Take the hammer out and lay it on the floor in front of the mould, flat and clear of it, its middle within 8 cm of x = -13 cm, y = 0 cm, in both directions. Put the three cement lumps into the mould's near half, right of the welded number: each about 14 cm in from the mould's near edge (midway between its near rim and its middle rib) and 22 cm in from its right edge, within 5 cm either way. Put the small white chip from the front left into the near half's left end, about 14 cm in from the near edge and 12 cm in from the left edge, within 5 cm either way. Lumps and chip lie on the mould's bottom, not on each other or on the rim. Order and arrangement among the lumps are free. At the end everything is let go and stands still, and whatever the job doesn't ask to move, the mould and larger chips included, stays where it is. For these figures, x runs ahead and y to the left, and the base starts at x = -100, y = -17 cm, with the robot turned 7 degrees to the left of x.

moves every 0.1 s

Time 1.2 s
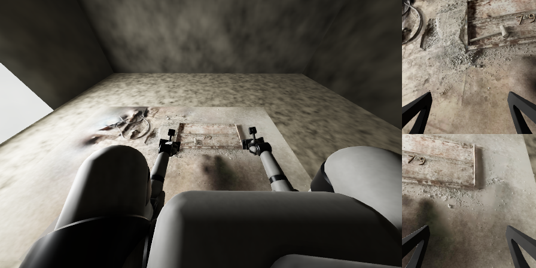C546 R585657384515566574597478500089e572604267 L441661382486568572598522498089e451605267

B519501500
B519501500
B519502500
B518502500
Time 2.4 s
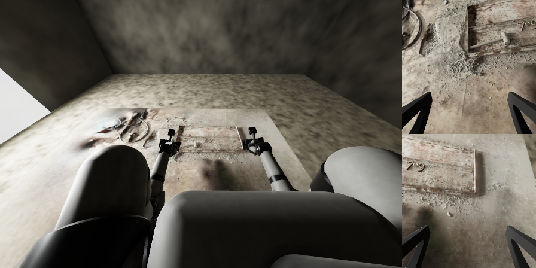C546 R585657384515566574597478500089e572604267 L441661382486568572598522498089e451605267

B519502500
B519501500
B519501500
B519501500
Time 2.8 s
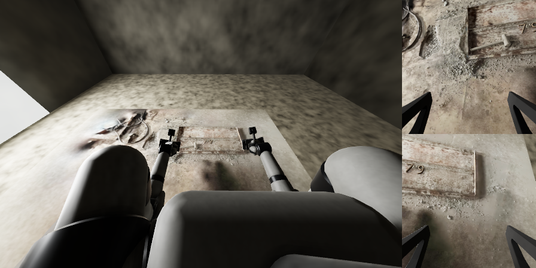C546 R585657384515566574597478500089e572604267 L441661382486568572598522498089e451605267

B519502500
B519502500
B519502500
B519502500
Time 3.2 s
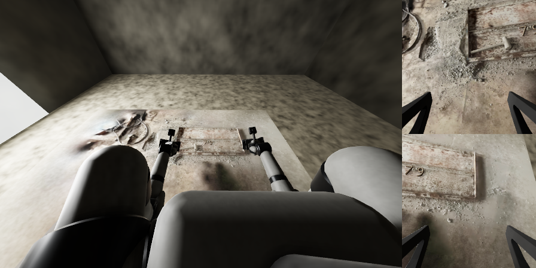C546 R585657384515566574597478500089e572604267 L441661382486568572598522498089e451605267

B519501500
B519501500
B519501500
B519502500
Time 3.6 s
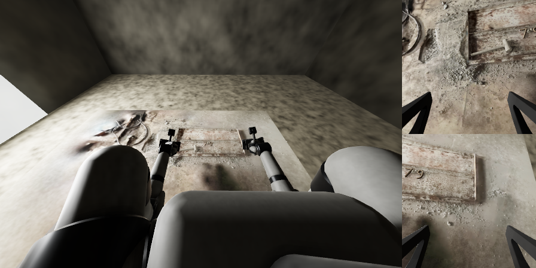C546 R585657384515566574597478500089e572604267 L441661382486568572598522498089e451605267

B518502500
B518502500
B518502500
B519501500
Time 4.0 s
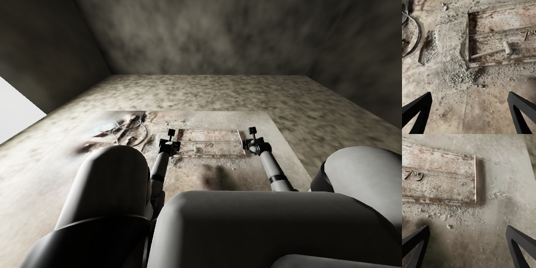C546 R585657384515566574597478500089e572604267 L441661382486568572598522498089e451605267

B519501500
B519501500
B519502500
B519502500
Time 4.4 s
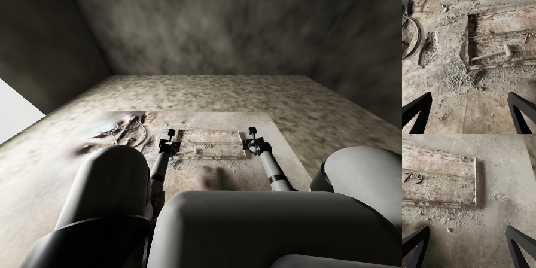C546 R585657384515566574597478500089e572604267 L441661382486568572598522498089e451605267

B519502500
B519502500
B519501500
B519501500
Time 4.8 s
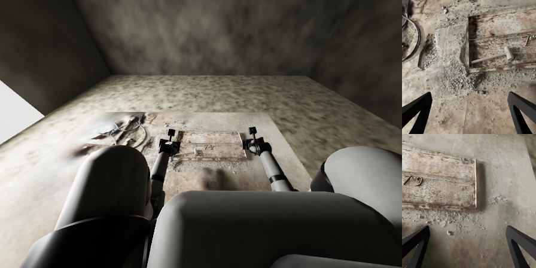C546 R585657384515566574597478500089e572604267 L441661382486568572598522498089e451605267

B519501500
B519502500
B519502500
B519502500
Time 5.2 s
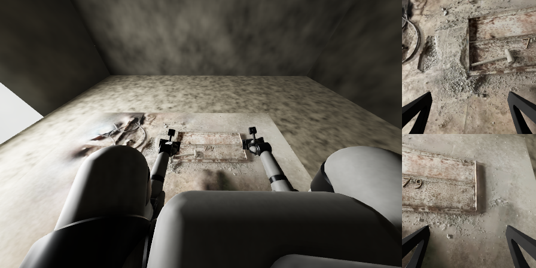C546 R585657384515566574597478500089e572604267 L441661382486568572598522498089e451605267

B519502500
B518501500
B518501500
B518501500
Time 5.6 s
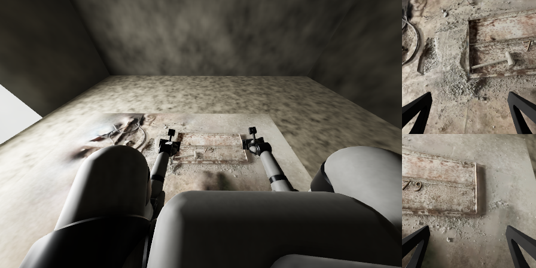C546 R585657384515566574597478500089e572604267 L441661382486568572598522498089e451605267

B519502500
B519502500
B519502500
B519502500
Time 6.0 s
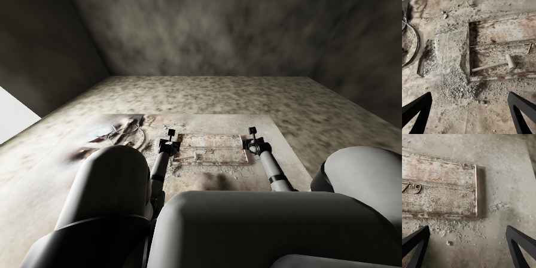C546 R585657384515566574597478500089e572604267 L441661382486568572598522498089e451605267

B519501500
B519501500
B519501500
B519502500
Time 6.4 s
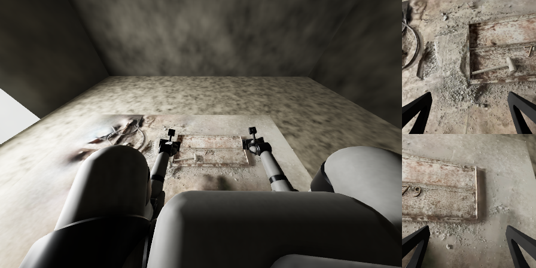C546 R585657384515566574597478500089e572604267 L441661382486568572598522498089e451605267

B519502500
B519502500
B519502500
B519501500
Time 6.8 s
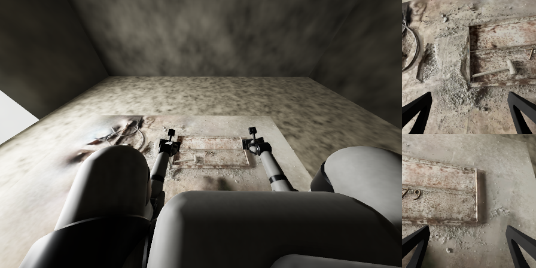C546 R585657384515566574597478500089e572604267 L441661382486568572598522498089e451605267

B518501500
B518501500
B518502500
B519502500
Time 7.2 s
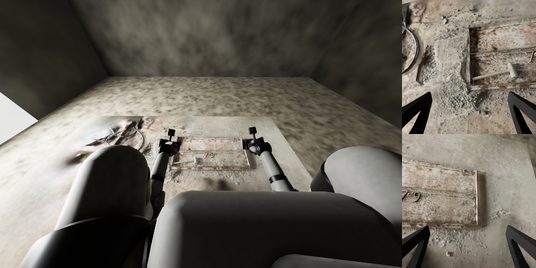C546 R585657384515566574597478500089e572604267 L441661382486568572598522498089e451605267

B519502500
B519502500
B519501500
B519501500
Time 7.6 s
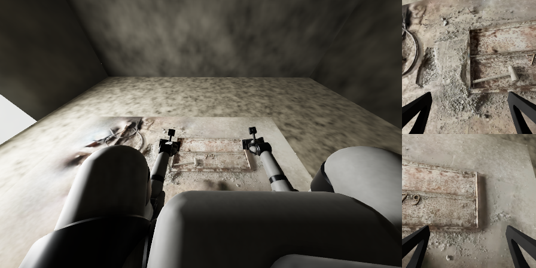C546 R585657384515566574597478500089e572604267 L441661382486568572598522498089e451605267

B519501500
B519502500
B519502500
B519502500
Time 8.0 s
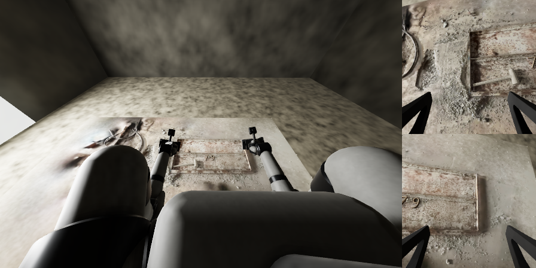C546 R585657384515566574597478500089e572604267 L441661382486568572598522498089e451605267

B519502500
B519501500
B519501500
B519501500
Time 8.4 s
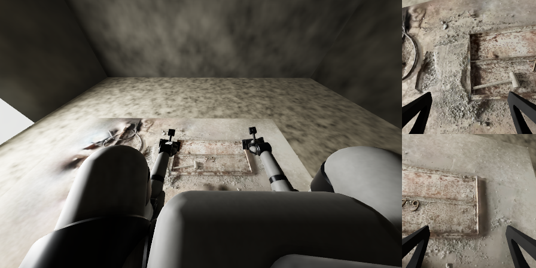C546 R585657384515566574597478500089e572604267 L441661382486568572598522498089e451605267

B519502500
B519502500
B519502500
B519502500
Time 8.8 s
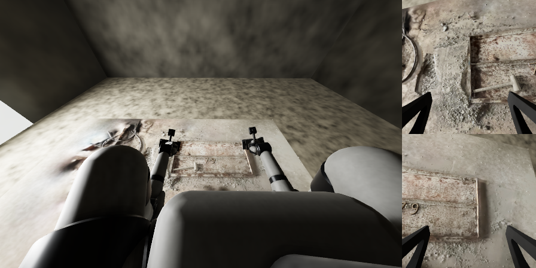C546 R585657384515566574597478500089e572604267 L441661382486568572598522498089e451605267

B519501500
B518501500
B518501500
B518502500
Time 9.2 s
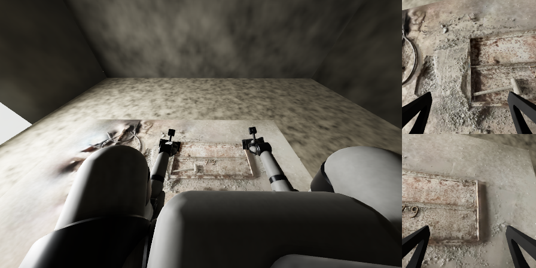C546 R585657384515566574597478500089e572604267 L441661382486568572598522498089e451605267

B519502500
B519502500
B519502500
B519501500
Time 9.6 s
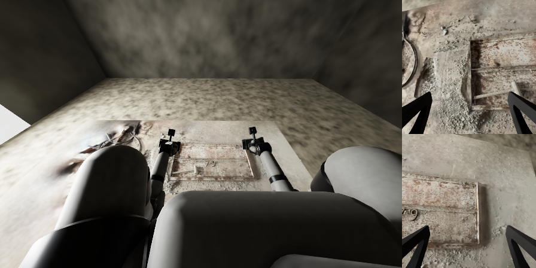C546 R585657384515566574597478500089e572604267 L441661382486568572598522498089e451605267

B519501500
B519501500
B519502500
B519502500
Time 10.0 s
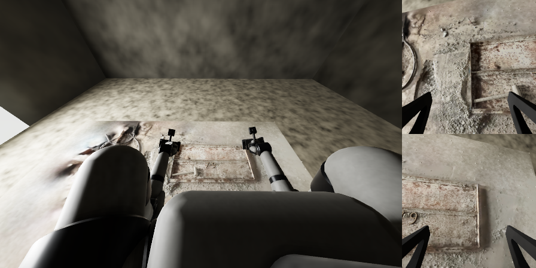C546 R585657384515566574597478500089e572604267 L441661382486568572598522498089e451605267

B519502500
B519502500
B519501500
B519501500
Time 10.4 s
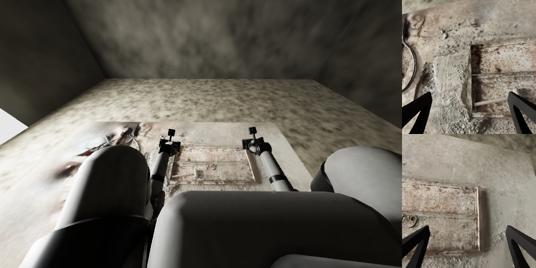C546 R585657384515566574597478500089e572604267 L441661382486568572598522498089e451605267

B519501500
B519502500
B519502500
B518502500
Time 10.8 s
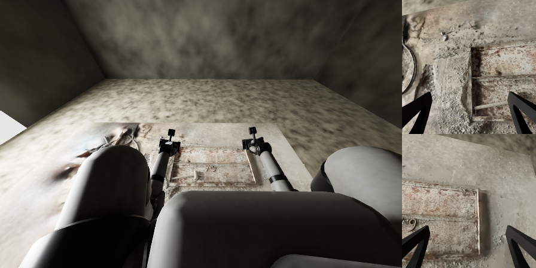C546 R585657384515566574597478500089e572604267 L441661382486568572598522498089e451605267

B518502500
B518501500
B519501500
B514501500
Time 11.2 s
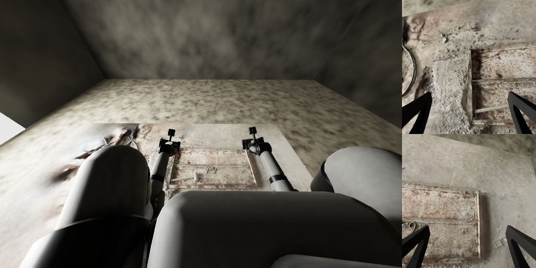C546 R585657384515566574597478500089e572604266 L441661382486568572598522498089e451605267

B509501500
hold
hold
hold
hold
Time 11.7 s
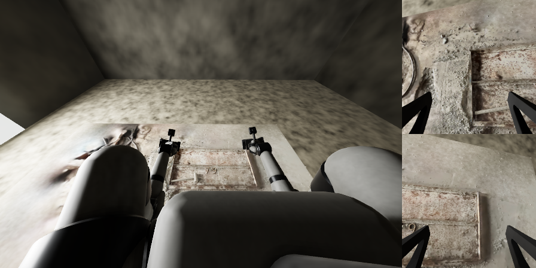C546 R585657384515566574597478500089e572604266 L441661382486568572598522498089e451604267

R500503493496498500460 L502500498497504501482
R501505486491497500460 L503500497494509503482
R501508471487495501469 L507497492490516505491
R502512458485493501490 L510492490489520507500
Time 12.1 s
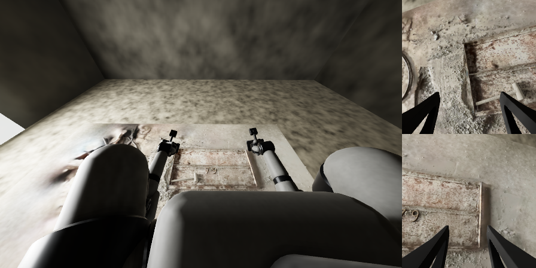C546 R585658377511575566598479507043e576603263 L444662379494576565595524480070e445601267

R503517446483493500500 L512490486487523508500
R503521440482493500500 L513491481485524509500
R502520440483493501500 L514490480485524509500
R503519439483494500500 L513488482486524509500
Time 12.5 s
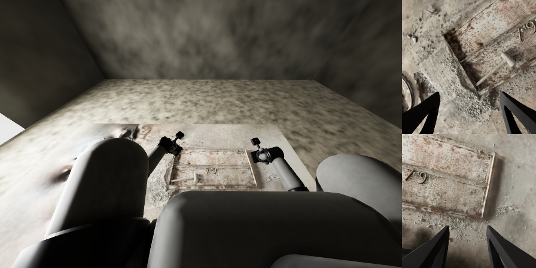C546 R586664354506588547596483521043e585602252 L452661370506588547579525443070e432591270

R504518439483494500500 L513488482486524509500
R505517441484494500500 L513488482486524509500
R506516443484494500500 L513487483486523508500
R504516443483494501500 L512487484486523508500
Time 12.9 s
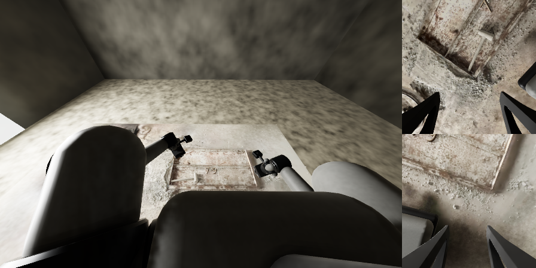C546 R587671331502596527594490532043e593598243 L461657360509597523550516415070e425577278

R505514448484494500500 L510488488488522508500
R505512453486495500500 L506490489489520508500
R502509461487495500500 L505492493491516506500
R501509466487495501500 L504493497492513505500
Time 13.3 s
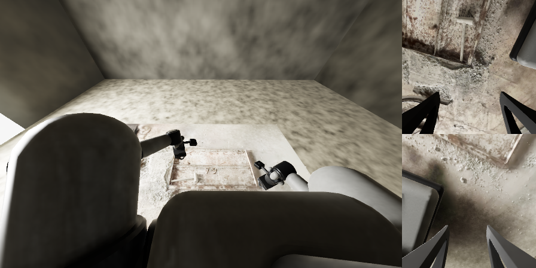C546 R588676313500600508592496540043e599593239 L464655354503600505525504403070e425567285

R501505479491496501500 L502496499495510503500
R502502490493498500500 L503497501497507502500
R502500496496499500500 L499499501498503502500
hold
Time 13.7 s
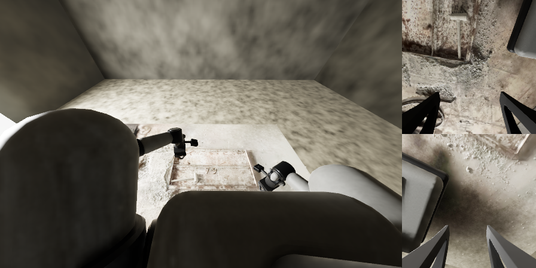C546 R588677309500600501590500543043e601590241 L464654354500600501517501402070e426564287

hold
hold
R499501498
hold
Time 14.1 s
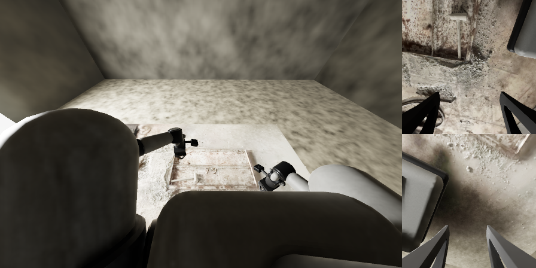C546 R588677309500600500590500543043e602590241 L464654354500600501517500401070e426564288

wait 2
R500507500e500508500 L500508499e500507500
R500514500e500515500 L500515499e500514500
R500518500e501520501 L501520497e499519500
R497521502e501524501 L500521499e498522500
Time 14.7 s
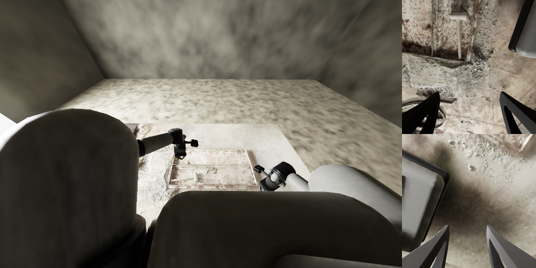C546 R589677308499600499590501543043e601590241 L464655354500600501516501401070e426565288

R500522502e500524501 L501521500e499523500
R501521502e502523501 L501521498e498522500
R498522503e502525501 L501522500e498523501
R500522503e501525500 L500521501e499522501
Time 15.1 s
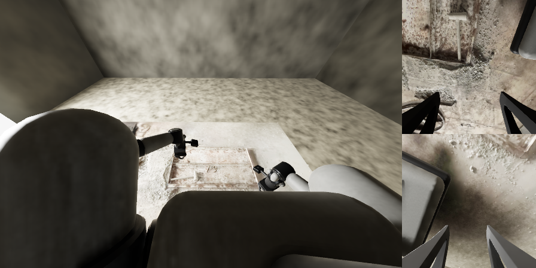C546 R588678308498600499590502543043e601590241 L464655355500600501516501401070e426565288

R502521503e500523500 L499522500e499522500
R502519503e501523500 L501521498e498521500
R500521502e502525500 L501522500e498522500
R500522502e501524500 L500521501e499522500
